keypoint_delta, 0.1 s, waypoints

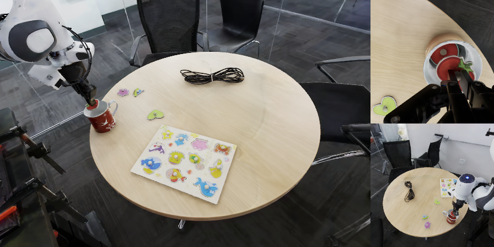R -390 459 571, 0 100 0, -83 0 56, 13. Camera 589, -7 73 68, 100 9 0

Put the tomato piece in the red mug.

R505509507487499506509499492
